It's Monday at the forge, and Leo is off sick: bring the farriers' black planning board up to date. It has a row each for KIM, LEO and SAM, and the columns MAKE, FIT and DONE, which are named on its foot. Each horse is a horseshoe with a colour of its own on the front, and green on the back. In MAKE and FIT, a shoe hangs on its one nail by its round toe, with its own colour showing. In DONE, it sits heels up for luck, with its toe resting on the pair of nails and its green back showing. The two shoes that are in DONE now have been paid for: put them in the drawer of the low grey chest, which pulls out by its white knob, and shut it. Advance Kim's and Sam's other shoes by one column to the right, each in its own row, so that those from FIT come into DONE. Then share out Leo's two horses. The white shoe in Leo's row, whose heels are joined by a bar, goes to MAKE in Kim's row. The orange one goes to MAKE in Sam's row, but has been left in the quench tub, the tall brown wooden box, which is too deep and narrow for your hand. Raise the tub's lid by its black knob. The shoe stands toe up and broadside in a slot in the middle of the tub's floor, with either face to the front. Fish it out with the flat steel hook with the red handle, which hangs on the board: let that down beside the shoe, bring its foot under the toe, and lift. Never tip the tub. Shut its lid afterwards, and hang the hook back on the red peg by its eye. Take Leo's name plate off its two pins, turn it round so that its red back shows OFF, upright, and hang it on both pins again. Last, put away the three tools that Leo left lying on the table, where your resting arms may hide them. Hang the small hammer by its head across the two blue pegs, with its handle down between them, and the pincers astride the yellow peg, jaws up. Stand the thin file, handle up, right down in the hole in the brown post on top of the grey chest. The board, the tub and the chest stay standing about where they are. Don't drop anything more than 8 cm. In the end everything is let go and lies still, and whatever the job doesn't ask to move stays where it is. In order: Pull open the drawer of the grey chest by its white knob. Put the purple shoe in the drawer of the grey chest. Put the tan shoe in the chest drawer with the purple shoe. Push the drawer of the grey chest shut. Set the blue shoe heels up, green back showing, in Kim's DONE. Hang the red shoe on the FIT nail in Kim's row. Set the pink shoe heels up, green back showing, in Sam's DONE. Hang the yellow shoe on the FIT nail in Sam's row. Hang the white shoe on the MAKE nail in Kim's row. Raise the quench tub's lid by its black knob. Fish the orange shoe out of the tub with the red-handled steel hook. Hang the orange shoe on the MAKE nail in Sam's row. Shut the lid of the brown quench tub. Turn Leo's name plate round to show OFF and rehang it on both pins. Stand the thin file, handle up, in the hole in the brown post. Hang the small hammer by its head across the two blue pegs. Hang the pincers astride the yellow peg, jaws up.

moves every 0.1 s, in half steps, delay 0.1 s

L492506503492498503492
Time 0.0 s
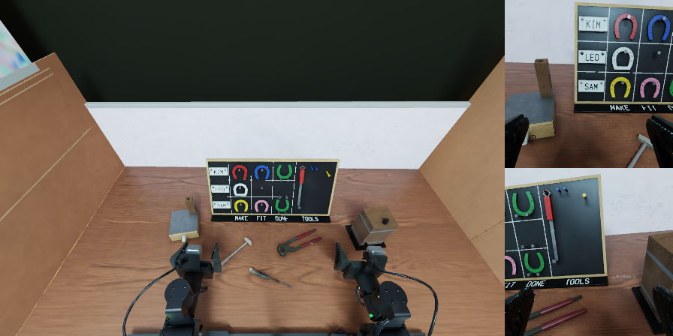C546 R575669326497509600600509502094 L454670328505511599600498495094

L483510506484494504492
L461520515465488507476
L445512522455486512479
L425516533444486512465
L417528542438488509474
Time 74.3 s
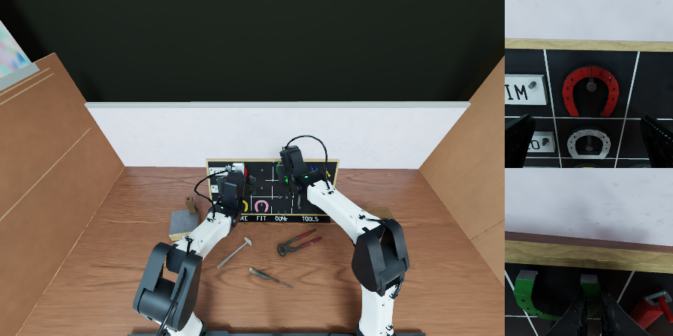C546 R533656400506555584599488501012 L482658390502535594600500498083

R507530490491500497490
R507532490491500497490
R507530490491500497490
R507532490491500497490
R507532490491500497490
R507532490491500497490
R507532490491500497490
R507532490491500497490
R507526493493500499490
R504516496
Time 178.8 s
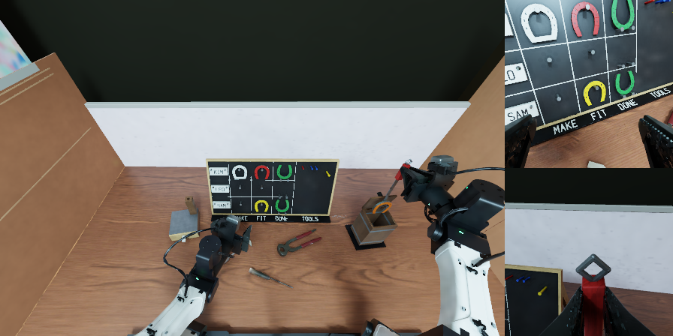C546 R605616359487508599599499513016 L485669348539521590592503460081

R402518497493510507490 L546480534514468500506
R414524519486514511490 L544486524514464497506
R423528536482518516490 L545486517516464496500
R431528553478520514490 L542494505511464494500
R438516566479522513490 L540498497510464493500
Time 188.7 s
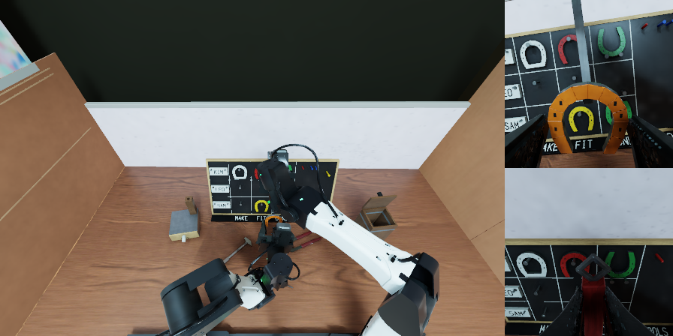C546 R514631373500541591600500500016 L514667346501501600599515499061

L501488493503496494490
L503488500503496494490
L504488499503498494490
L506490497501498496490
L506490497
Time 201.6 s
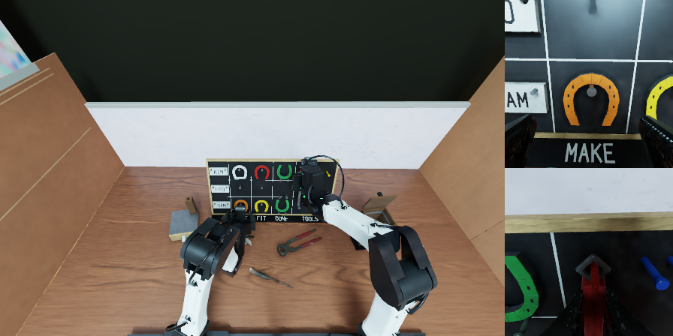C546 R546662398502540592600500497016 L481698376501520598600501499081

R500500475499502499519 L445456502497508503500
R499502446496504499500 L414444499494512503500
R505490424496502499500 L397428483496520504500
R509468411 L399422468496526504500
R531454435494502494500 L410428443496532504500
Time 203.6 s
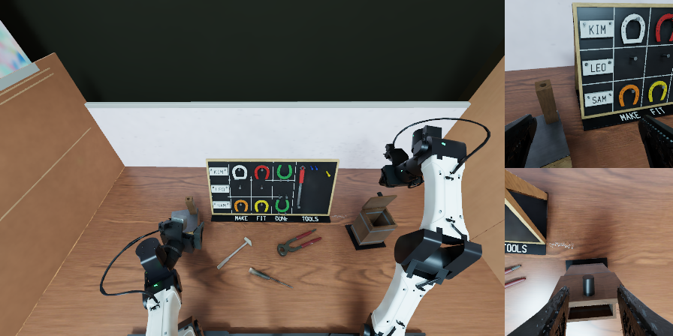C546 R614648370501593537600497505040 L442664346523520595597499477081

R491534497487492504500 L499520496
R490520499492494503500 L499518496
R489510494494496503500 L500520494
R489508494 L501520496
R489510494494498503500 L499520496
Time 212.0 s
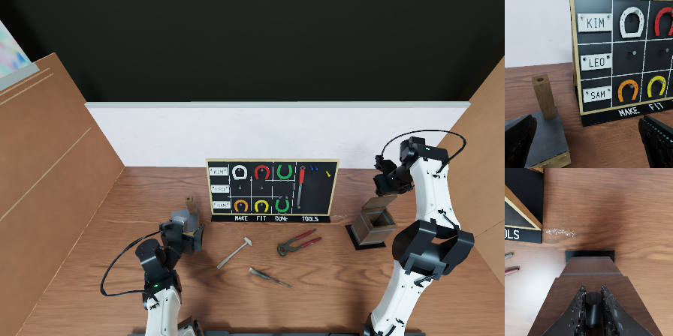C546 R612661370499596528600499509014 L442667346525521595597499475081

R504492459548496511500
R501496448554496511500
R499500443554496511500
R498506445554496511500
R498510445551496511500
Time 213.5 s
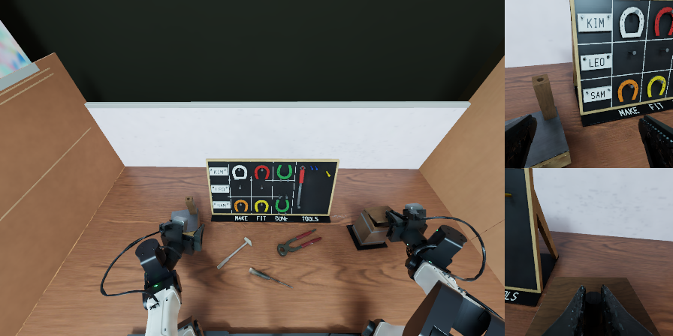C546 R616665352491521597599496510014 L442667346525521595597499475081

R493566473513498518500
R491570475507498518500
R491572477497498517500
R491576477487498516500
R487560485487500513500
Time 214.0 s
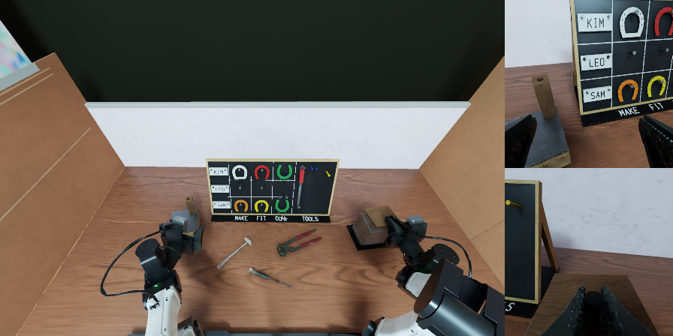C546 R616669350489505599599496511014 L442667346525521595597499475081

R486540489492500509500
R487536490492500506500
R489536489492500506500
R489536489492500506500
R489536489492500506500
R489536489492500506500
R489536489492500506500
R489536489492500506500
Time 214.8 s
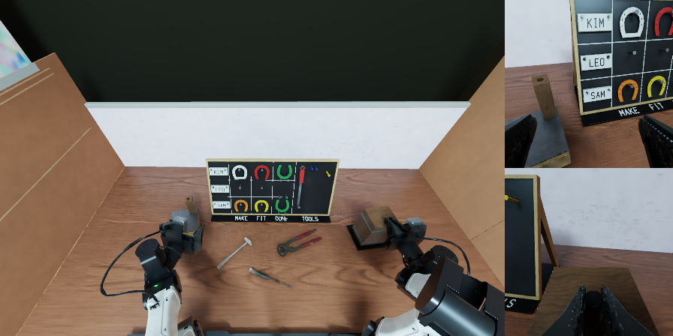C546 R616671349490506599599497511014 L442667346525521595597499475081

R489536489493500507500
R490534490492500509500
R491534492490500507500
R491534492490500507500
R490532493490498507500
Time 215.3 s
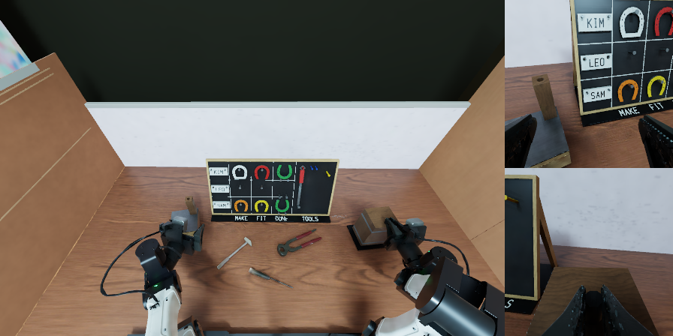C546 R616671349491505599599496509014 L442667346525521595597499475081

R491524494494498506500
R494516497497498503500
R496514499497500503500
R499508501500500500500
R497508500499500501522
R497508500499500501522
R497504500499500501512
R497504500
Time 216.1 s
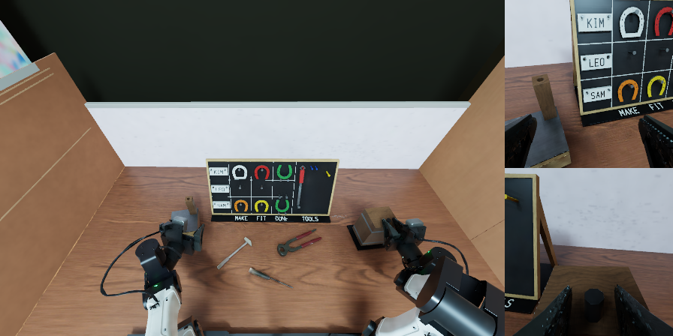C546 R616671349491505599599496509035 L442667346525521595597499475081

R497504500
hold
R497484489499500499500
R497466477
R488430452500498500500
R481412434499498504500
R430422440502496513500
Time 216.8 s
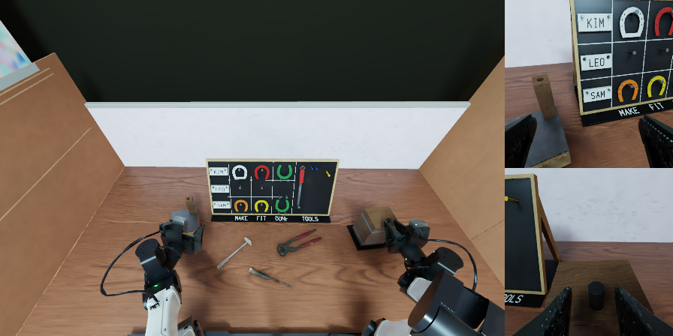C546 R616668344492511599600504507036 L442667346525521595597499475081

R385440454504496518500
R358460473502498533500
R364462487499504544500
R396440521493512558500
R426426550487518571500
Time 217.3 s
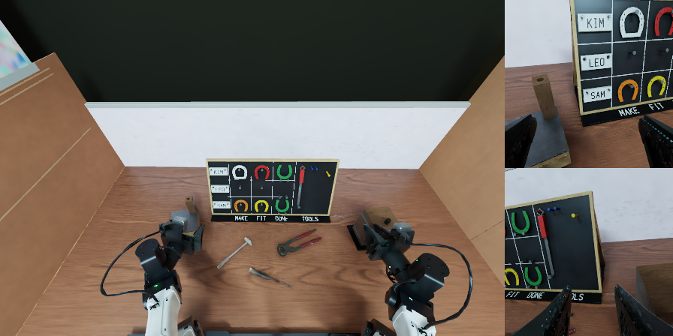C546 R587658337481512598597520516036 L442667346525521595597499475081

R453414588482522572505
R464402611484524571505
R457420621482524569507
R445434619482522567505
R428444614485520561506
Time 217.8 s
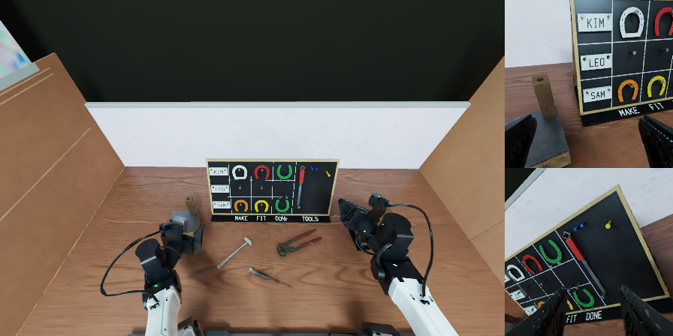C546 R570649356478522595580559505043 L442667346525521595597499475081

R418448610486520557500
R406462598486518554505
R400470593488518552500
R392480582489518548505
R386486576489518545500
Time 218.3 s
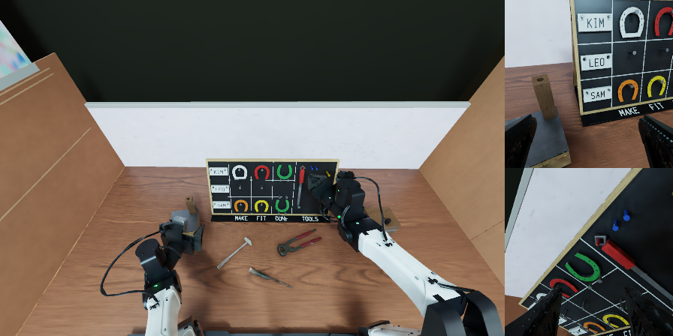C546 R547647377475528592559581491052 L442667346525521595597499475081

R379494563491518544505
R377498556491518544500
R376504544490518541500
R373508538492518540500
R372514525492518537505
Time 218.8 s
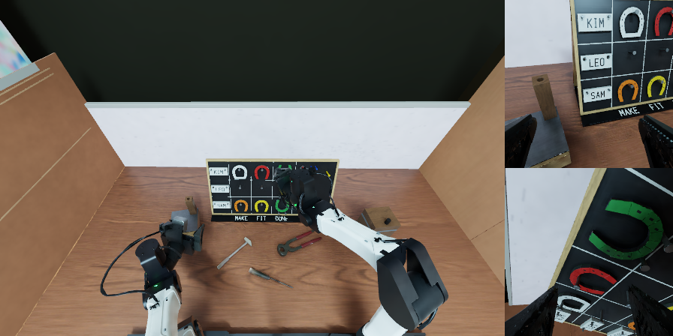C546 R518653387472532590539590480057 L442667346525521595597499475081

R370520518492516537505
R371526505493516535500
R373528498493516535500
R374532488495516534500
R375532481495516534500
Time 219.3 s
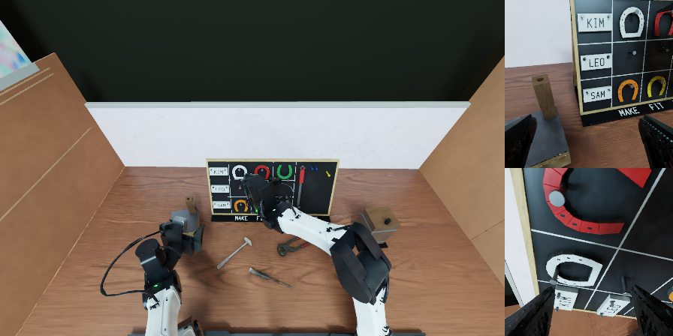C546 R488663387470534589522593471062 L442667346525521595597499475081

R382536474495516531500
R387538470495516531500
R408536482496516527500
R425532494497514525500
R462518519500514520500
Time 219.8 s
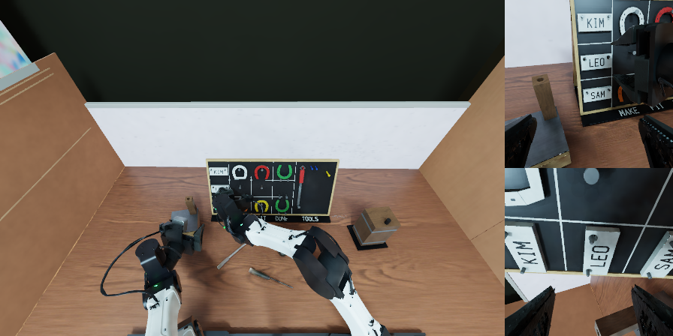C546 R463675380469535588507594466062 L442667346525521595597499475081

R486504537502512513500
R499490533503508508500
R499484521504506507500
R502484518504506507500
R503486517503506506500
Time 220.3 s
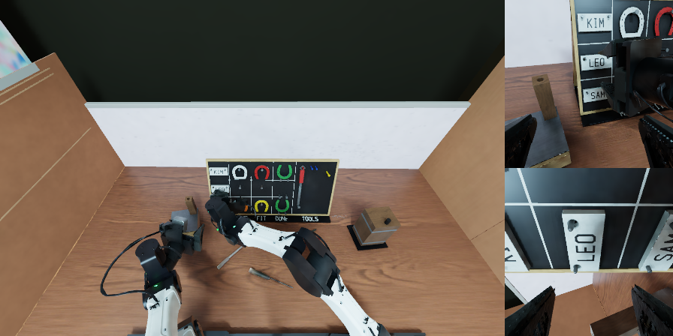C546 R459679381469534589502593464062 L442667346525521595597499475081

R503486517503506506500
R503488517503506506500
R503490517503506506500
R503490517503506506500
R503490517504506504500
R503490517504504504500
R504490516504504504500
R504488516504504504500
R504490516503504503500
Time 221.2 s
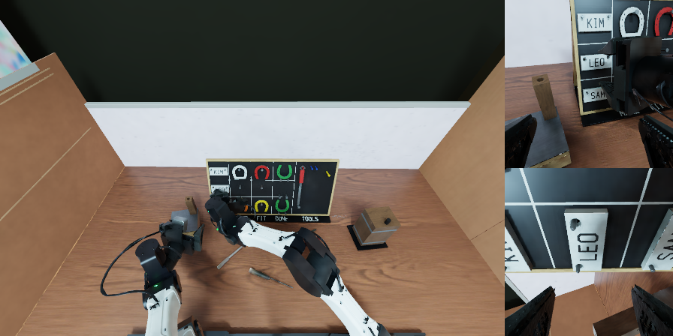C546 R458678382469534589501594465062 L442667346525521595597499475081

R504492516503504503500
R504490516503504503500
R504490516503504503500
R504490516503504503500
R504490516503504503500
R504490516503504503500
R503492514
R501496507
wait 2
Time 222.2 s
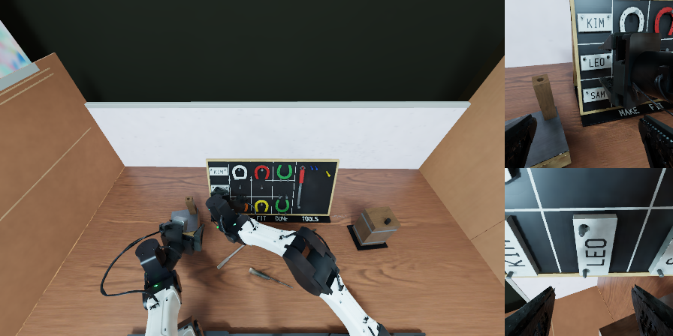C546 R459677383470533590499594466062 L442667346525521595597499475081

hold
R500504511
R502508521
R505514532
R507518541
R503516537500500500500
R496512527
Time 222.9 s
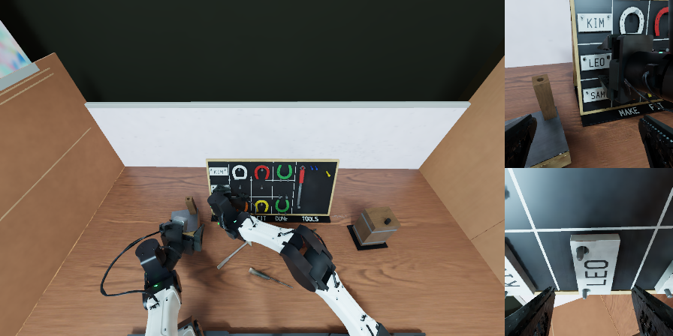C546 R461679389473532591498594466062 L442667346525521595597499475081

R492508517
R489506514499494499500
R492504509499494499500
R494504506499494499500
R494504500500494497500
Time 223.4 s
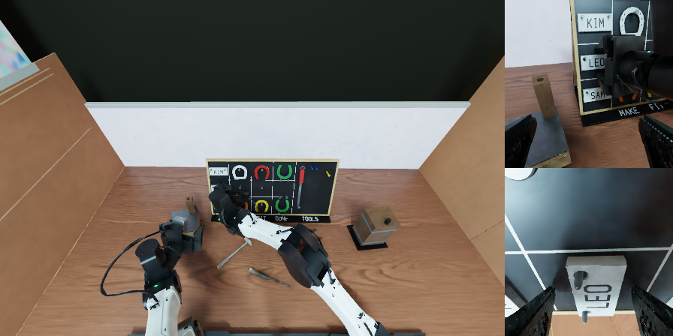C546 R461681393474532591497594466062 L442667346525521595597499475081

R493502499500494497500
R493502499499494499500
R493502499499494499500
R493502499499494499500
R493502499499494499500
R493502499499494499500
R493502499499494499500
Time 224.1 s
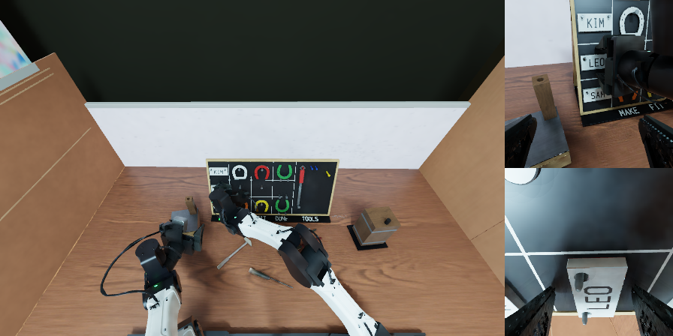C546 R461681393473532591498594466062 L442667346525521595597499475081

R494502500
R496502499
hold
hold
hold
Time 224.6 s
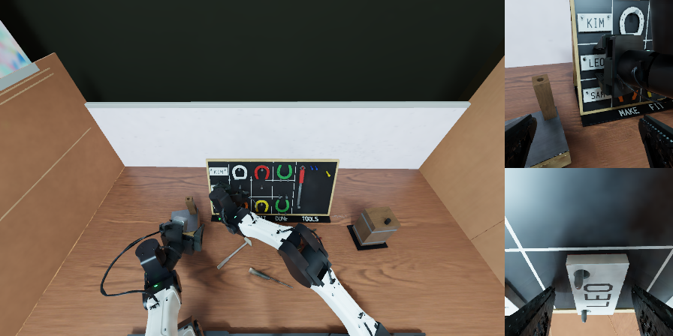C546 R460681393472532590499594466062 L442667346525521595597499475081

hold
R500502500500500500460
R500502500500500500460
R500502500500500500460
R500502500500500500467
R500500500500500500467
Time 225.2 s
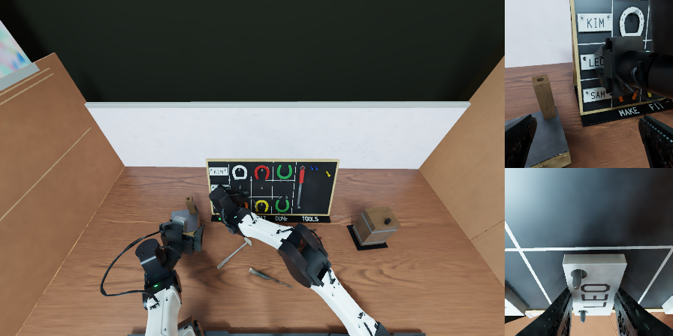C546 R460681393471533590499594466034 L442667346525521595597499475081

R500500500500500500467
R500490483503500503490
R498478467503502506490
R502476460
R507472459
R509474453499504499490
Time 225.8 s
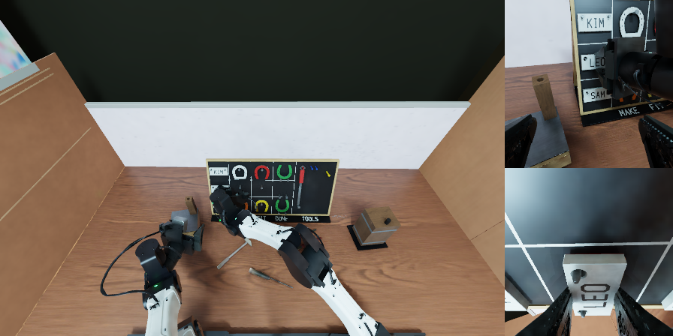C546 R460680392471531590498594467034 L442667346525521595597499475081

R512476450
R518478445497496486490 L511498503503506506500
R519472443497488477490 L526496505507514513500
R531450463501472462490 L547494509512528523500
R537434477504456450490 L568494511514540531500
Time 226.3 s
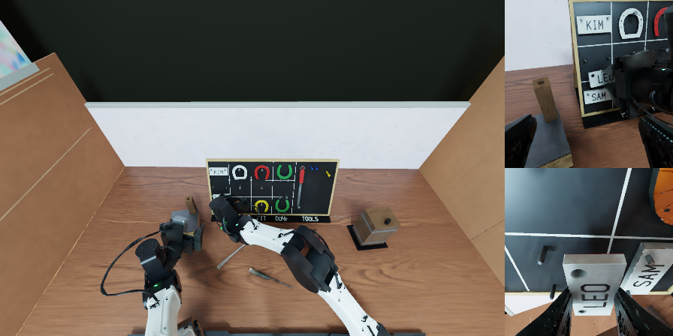C546 R463686384472539588508592462034 L442666346525520595597501474081

R549440484505440438490 L591490510524552541505
R566454489506430431490 L602480510534560548505
R573468480508418429490 L608480505541564549500
R570472463508406432490 L609478500546564550500
R569470444509396439490 L610476493551564548500
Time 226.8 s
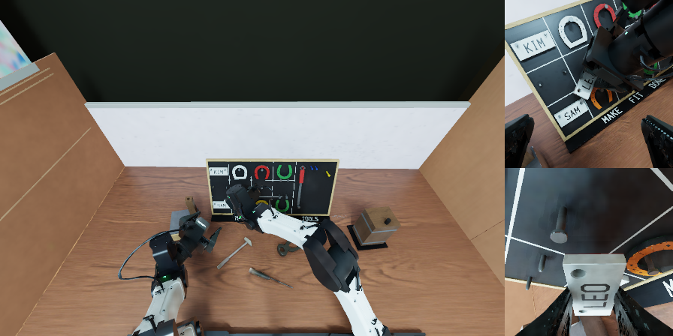C546 R477685382463560571561573470034 L460667348552516584578530446085

R567466434509390448490 L610476488554566545500
R569462419515384459490 L607480479557564542506
R568462407518380470490 L607482474560564539506
R568460390524374484490 L604484465564564535505
R565456382528372500490 L601486462565564531500
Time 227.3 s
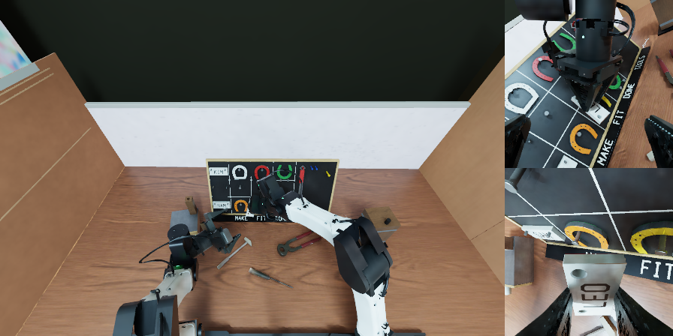C546 R496686371450577540586547518034 L481666345579510560540566436091

R562448371537374517490 L597490455567562526500
R558442364543376531490 L594492450570562523500
R552432361551384545490 L589494444569560518500
R548426362560392559490 L581496443569558512500
R538418375564410566490 L576498448561550507500
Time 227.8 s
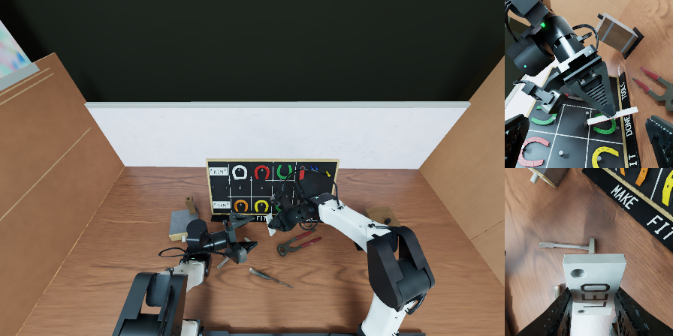C546 R514682349427569505549546575034 L500666335596505528506591460093

R530414389566426570490 L573500454551544505500
R522416409560444564490 L563496473534528503500
R516424423553458560490 L554492488523516500500
R509436442544472549490 L534494500511506500500
R508446452534482539490 L521494507
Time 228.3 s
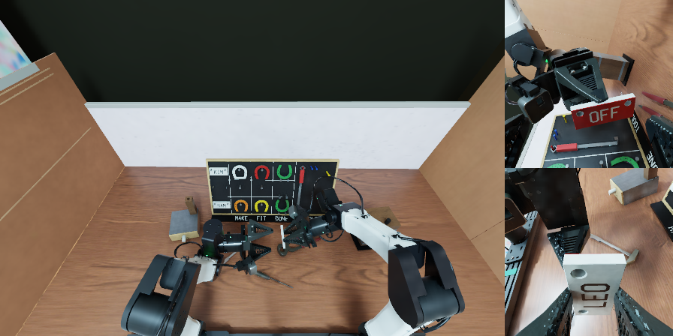C546 R521673333409541492503527596034 L512667328600504506497598483093

R504458462520488528490 L511492511
R500466472511492520490 L510492510
R498476476506494514490 L510492510
R498480479503496511490 L510494510
R498480479502498510490 L510492510
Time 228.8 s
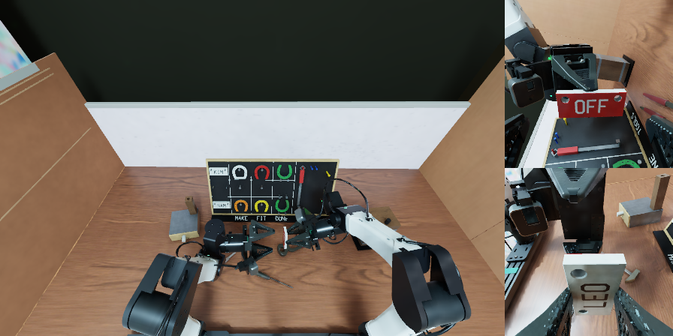C546 R522669331406532490495515599034 L513667327600504506497599484093

R500482480500498508490 L510492510
R498484479497500509490 L510494510
R500484480499500507490 L510494507
R500482477496500507490 L510494507
R500480480496498507490 L510494507
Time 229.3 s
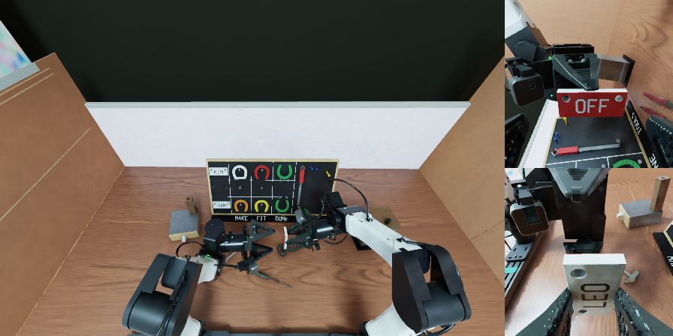C546 R522669331406531490495514599034 L513667328600504506497599484093

R500482480496498507490 L510494507
R500480483499500507490 L510494507
R498480484500500508490 L507494507
R498480484499500507490 L504496507
R500480483499500507490 L503498503
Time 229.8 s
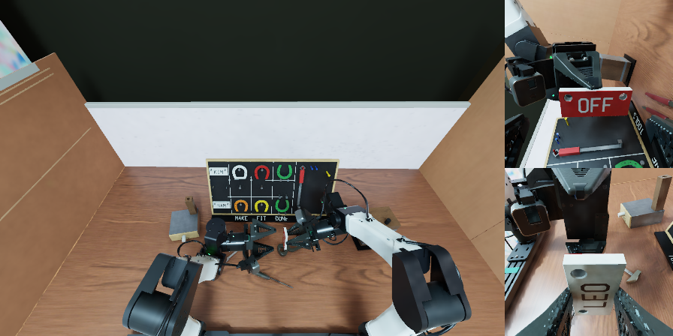C546 R522669330406531490494515599034 L513666328600504506497599485093

R500480483499500507490
R498480482499500507490
R498480482499500507490
R498480482499500507490
R500482480497498509490
R500482480496498507490
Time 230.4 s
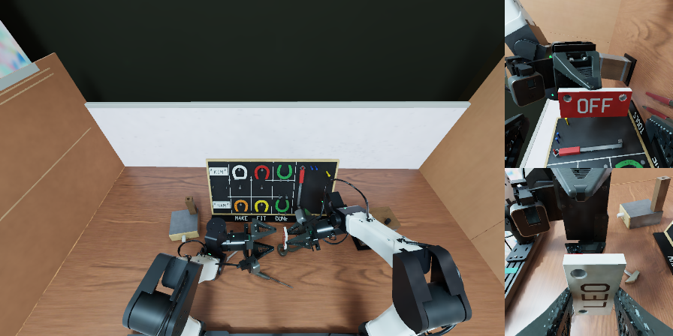C546 R522669331406531490495514599034 L514666328600504506497599485093

R498482482499500507490
R498482484500500508490
R500482483499500507490
R500484480496500507490
R500484480496500507490
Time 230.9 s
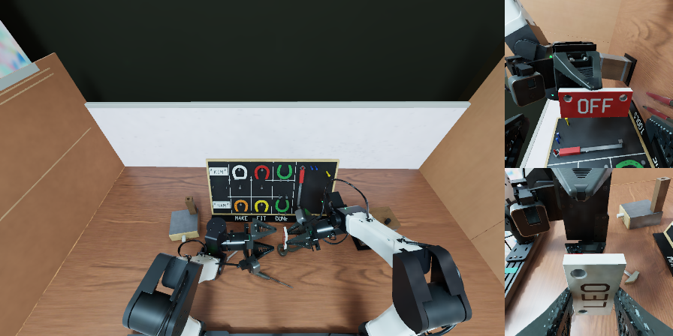C546 R522669331405531490494513599034 L514666328600504506497599485093

R500482480496500507490
R500482480496498507490
R500484480496498507490
R500482483499500507490
R500482486500500508490
R498482484499500507490
R500482483499500507490
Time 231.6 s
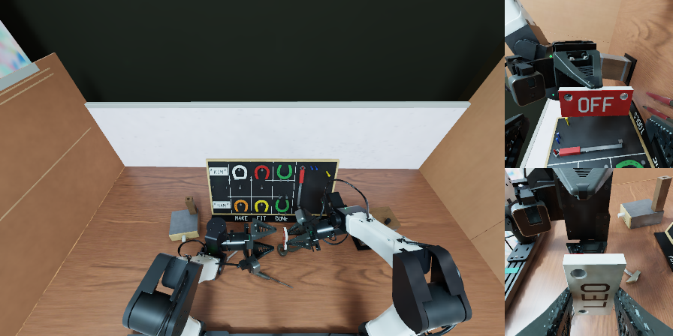C546 R522669330406531490494514599034 L514666328600504506497599485093

R498482482497500509490
R498482482496500507490
R500482480496500507490
R500482480496498507490
R500482480496498507490
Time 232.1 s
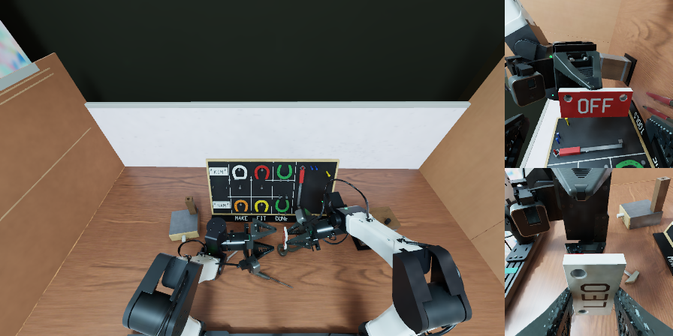C546 R522669330405531490495514599034 L514666328600504506497599485093

R500482483499500507490
R498482487501500507490
R498482484499500507490
R500482483499500507490
R500482483499500507490
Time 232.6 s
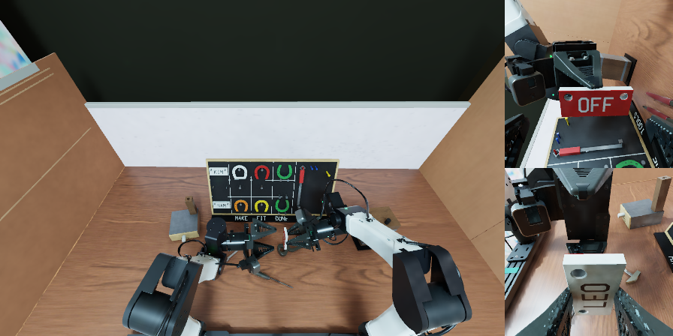C546 R522669330406531490494514599034 L514666328600504506497599485093

R500482483499500507490
R500482483499500507490
R498482482497500509490
R498484484497500506490
R498490490
R499496493
R499496493
